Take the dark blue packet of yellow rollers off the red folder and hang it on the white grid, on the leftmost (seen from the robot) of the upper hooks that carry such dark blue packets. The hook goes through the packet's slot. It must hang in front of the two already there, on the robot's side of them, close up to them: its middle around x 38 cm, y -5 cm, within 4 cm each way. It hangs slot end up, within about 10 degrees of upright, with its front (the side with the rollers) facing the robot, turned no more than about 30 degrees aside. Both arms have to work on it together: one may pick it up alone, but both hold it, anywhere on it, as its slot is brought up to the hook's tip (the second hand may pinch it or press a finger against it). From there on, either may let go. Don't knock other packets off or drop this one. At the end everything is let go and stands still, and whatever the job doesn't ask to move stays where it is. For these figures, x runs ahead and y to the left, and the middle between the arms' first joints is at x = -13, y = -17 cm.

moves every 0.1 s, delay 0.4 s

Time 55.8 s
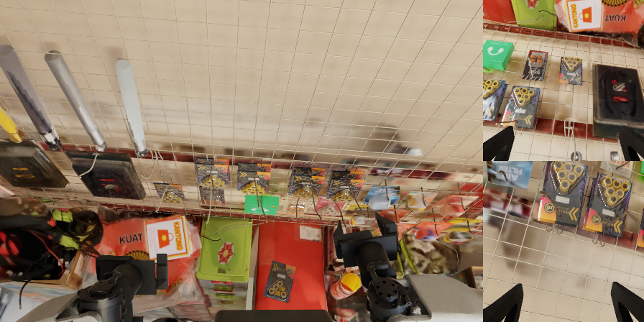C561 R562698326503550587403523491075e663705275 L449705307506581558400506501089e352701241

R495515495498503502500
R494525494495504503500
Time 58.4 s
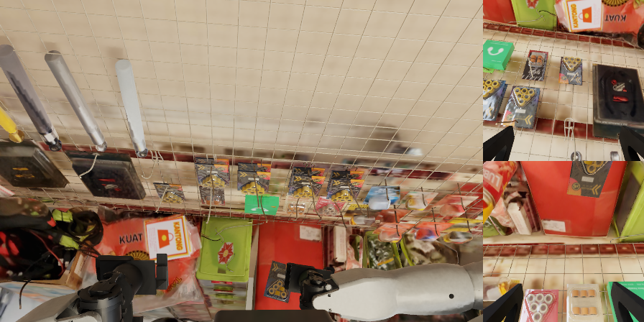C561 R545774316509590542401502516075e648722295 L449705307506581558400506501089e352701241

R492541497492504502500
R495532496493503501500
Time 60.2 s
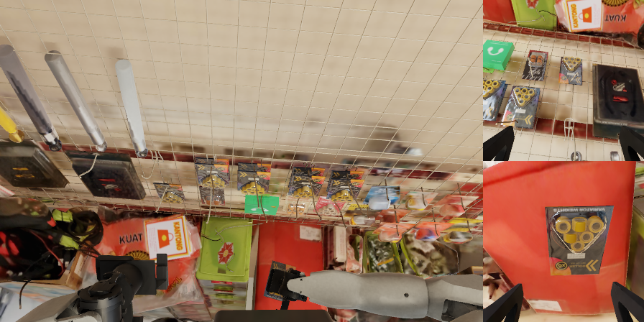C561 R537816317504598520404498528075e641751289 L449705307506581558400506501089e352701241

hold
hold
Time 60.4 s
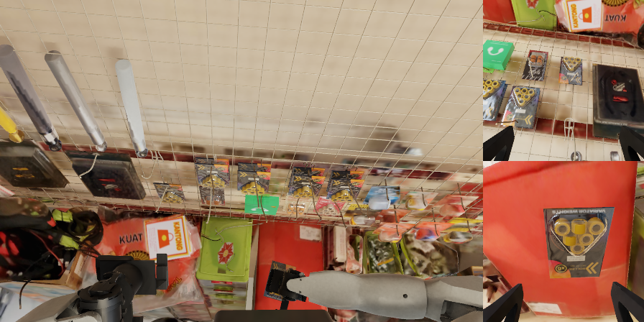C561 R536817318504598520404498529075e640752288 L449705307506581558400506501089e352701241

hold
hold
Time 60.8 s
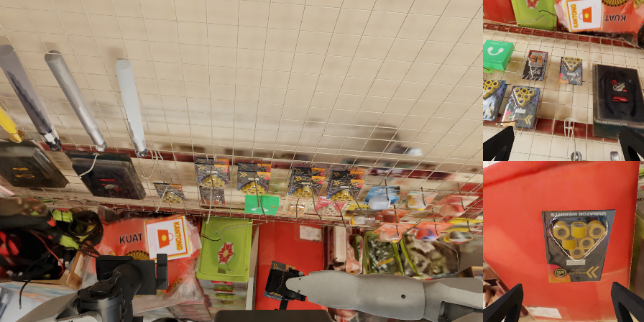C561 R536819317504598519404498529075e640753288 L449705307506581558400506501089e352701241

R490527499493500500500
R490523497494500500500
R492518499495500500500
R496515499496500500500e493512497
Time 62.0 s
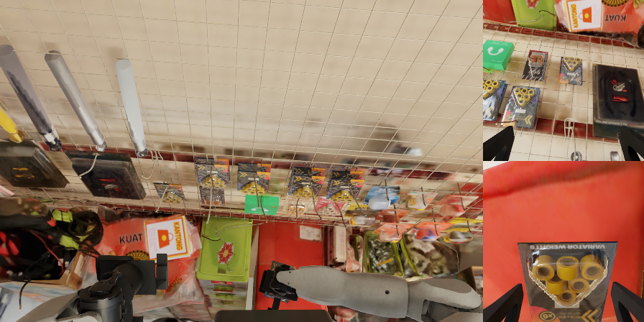C561 R532833318504600508404502528075e634761289 L449705307506581558400506501089e352701241

R500502499
hold
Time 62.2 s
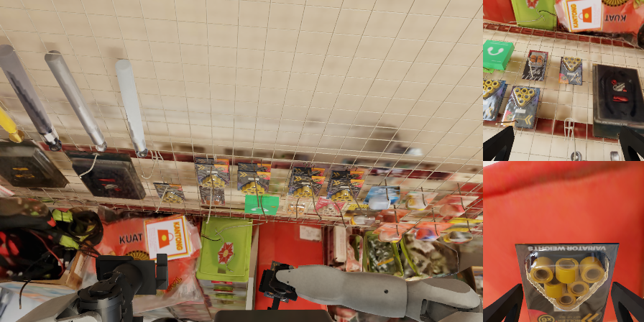C561 R532834318504600507404502529075e634761289 L449705307506581558400506501089e352701241

hold
hold
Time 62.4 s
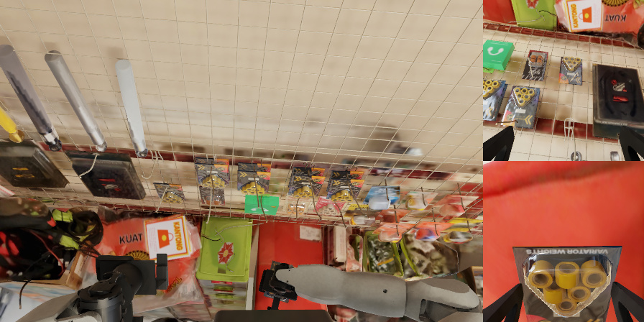C561 R532835318504600506404502529075e633761289 L449705307506581558400506501089e352701241

R500500500499500500460
R500500500499500500460
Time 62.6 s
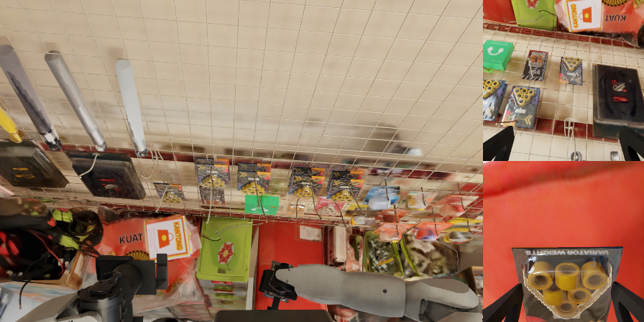C561 R532835318504600506404502529075e633762288 L449705307506581558400506501089e352701241

R500500501500500500460
R500500501500500500474
R500500501500500500474
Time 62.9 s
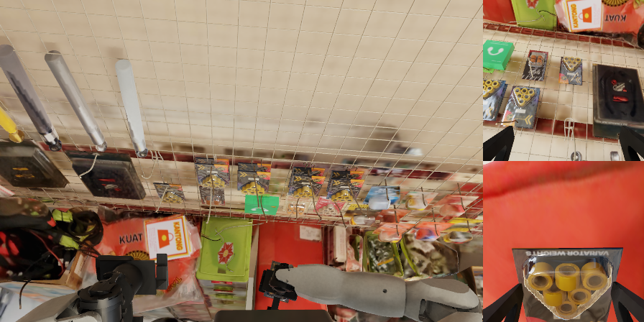C561 R532835318504600505404502529061e633762288 L449705307506581558400506501089e352701241

R500500501500500500474
hold
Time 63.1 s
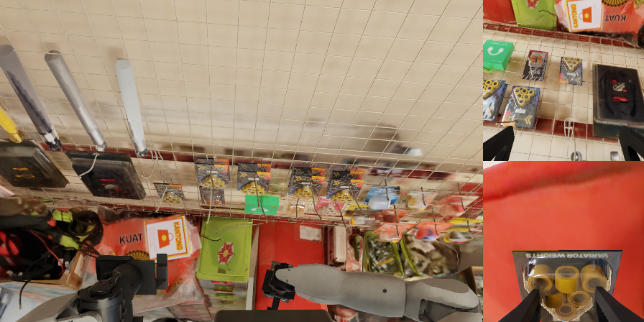C561 R532835318504600505404502528042e633762289 L449705307506581558400506501089e352701241

hold
hold
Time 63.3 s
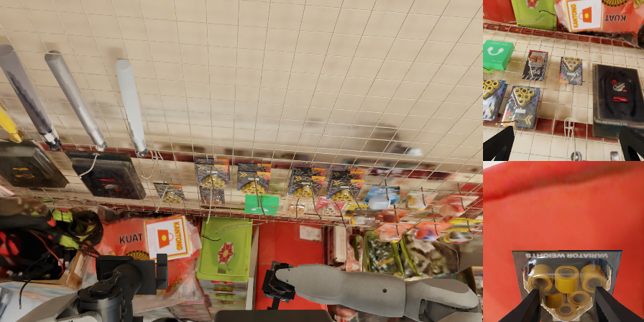C561 R532836318504600505404502528042e633762289 L449705307506581558400506501089e352701241

hold
R500492499502500500490
R501484498503500500490
R500480494507500500490
R502480494510500500490
R503484494509500500490
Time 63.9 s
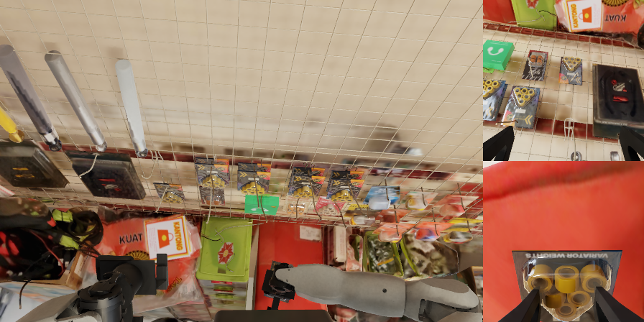C561 R532835318504600505404502528042e633762289 L449705307506581558400506501089e352701241

R503488494506500500490
R502493498504501500490
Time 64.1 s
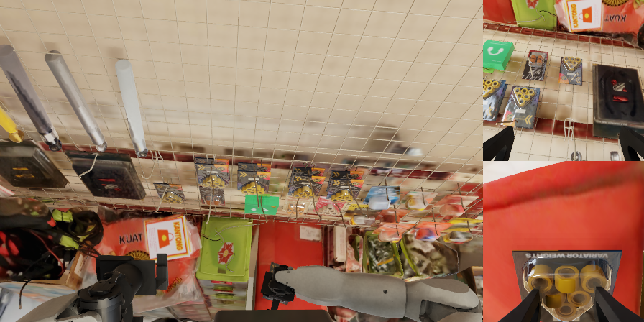C561 R531832316503600509404501528042e634761288 L449705307506581558400506501089e352701241

R502497500e501502496
R502499501
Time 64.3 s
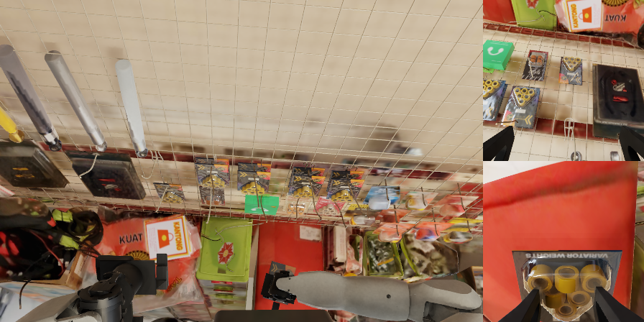C561 R531829314503599515404499528042e635760287 L449705307506581558400506501089e352701241

R502499501
R502500499
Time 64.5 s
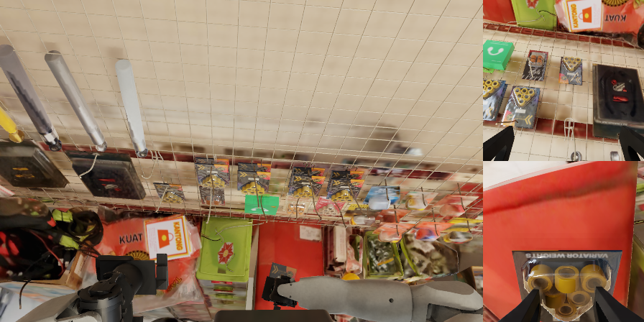C561 R531828313503598517404498528042e636760287 L449705307506581558400506501089e352701241

R502500499
hold
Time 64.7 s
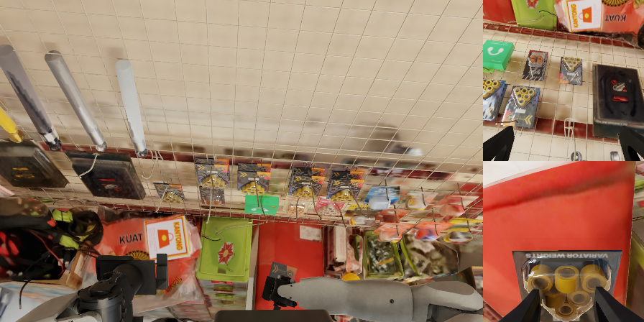C561 R531826315503598519404497529042e636760287 L449705307506581558400506501089e352701241

hold
hold
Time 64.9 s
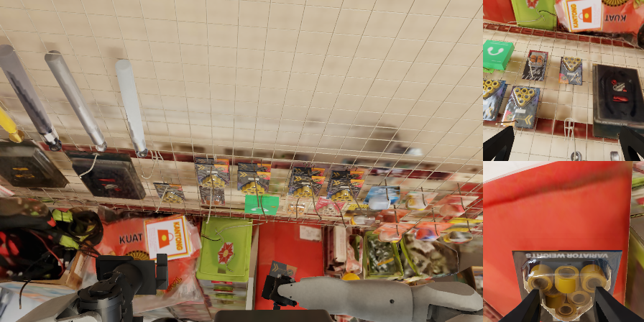C561 R531827315503598519404498529042e636760287 L449705307506581558400506501089e352701241

hold
R496491503503496501490 L502500501501502500460
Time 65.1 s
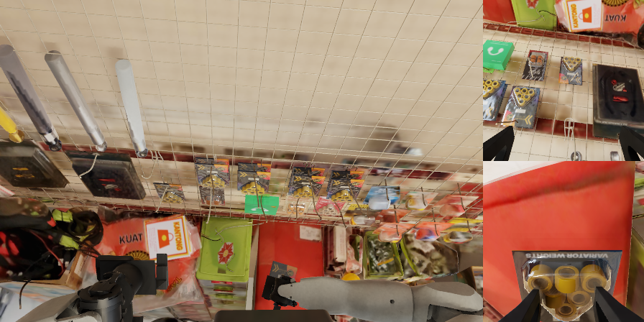C561 R532827314503598519404498529042e636760286 L449705307506581558400506501089e352701241

R492482506507493501490 L504500502502504499460
R487472508511490502490 L506499503503507499465
R485465511513489504490 L506500503503508499485
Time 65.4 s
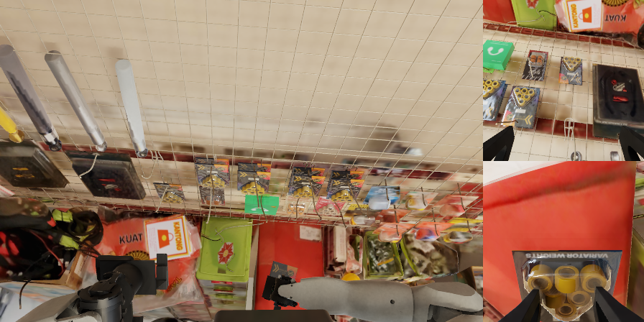C561 R532827314503598519404498529042e636760286 L449705307506581558400506501089e352701241

R489475509509492503490 L503501502502505499500
R490476509509492502490e501498500 L504501502502506499500
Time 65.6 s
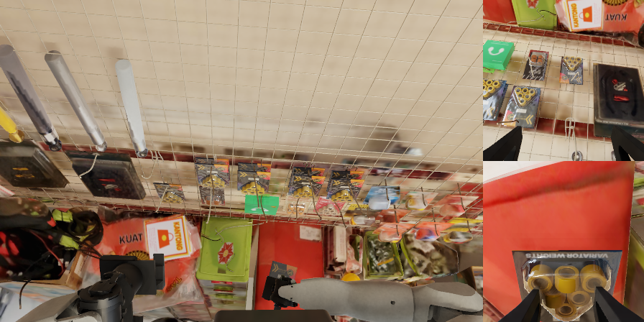C561 R531824314502597522403496524042e636760287 L450704308507580559400506504055e352701241

R487471510512490503490e501499500 L507501503503509499500
R489477506508493503490 L505501502502506499500
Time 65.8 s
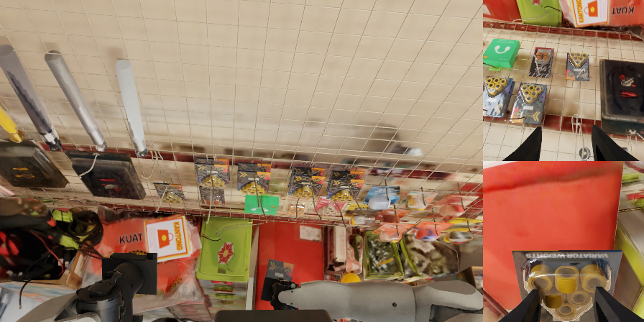C561 R528818316498595531402493516042e636759288 L452704308511579561401507510040e352702240

R489478502508492503490 L505502502502506499500
R487472507512490502490 L507501503503509499500
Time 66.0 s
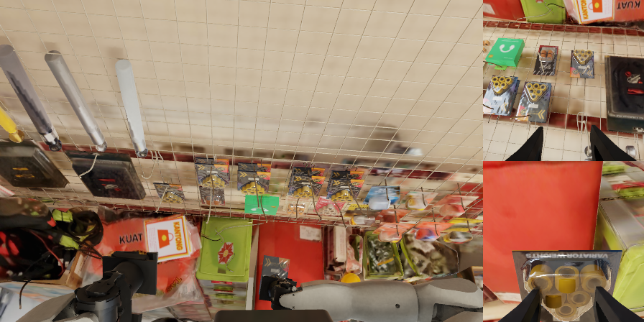C561 R526814318495593536401491510042e637758288 L452703309514578562401507514040e352704240

R489476506509492502490 L505502502502507499500
R488475506509492503490e501499500 L504501503502506499500
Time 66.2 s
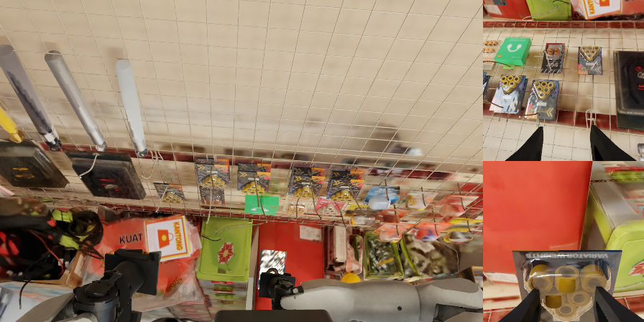C561 R523808319490590543401487503042e637757289 L454703310518576562402508519040e352705239

R485471506512489503490e501500498 L507501504503509498500
R482465504514487504490 L508501504504511498500
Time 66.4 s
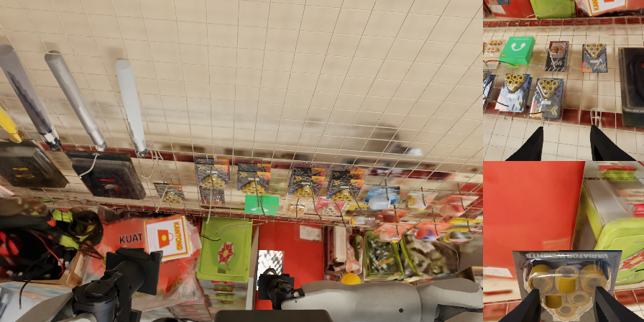C561 R521804319487587548401487496042e637756289 L455703310523575563404508526040e352707238

R482468500513487504490 L507501504504510498500
R483468502514487504490 L508500504504510498500
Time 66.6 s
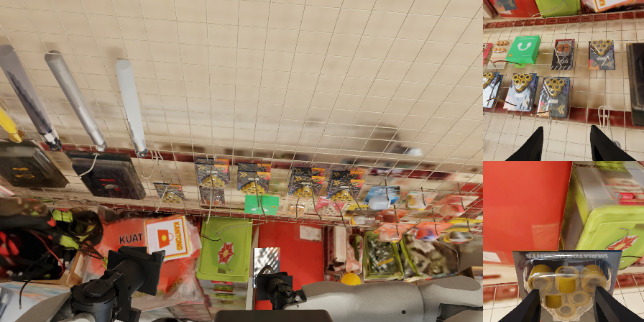C561 R520800321483584552401486491042e637756290 L456703311526573563405508530040e352708237

R483465505515488503490 L508500504504510498500
R483465503514488503490e501497501 L507499504504510499500
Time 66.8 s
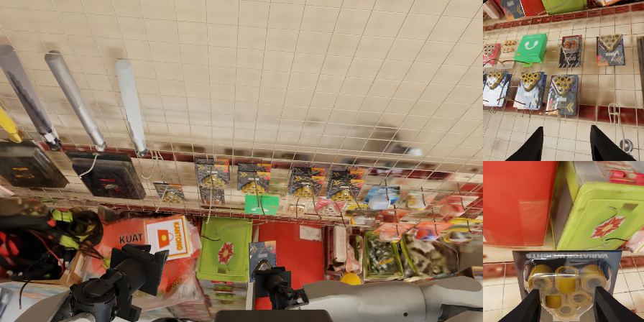C561 R516793322475577558403484480042e637755290 L458703312532571563408508538040e352710236

R481466502514487504490e501499499 L507498505504510499500
R482467502514487504490 L507498505505510498500
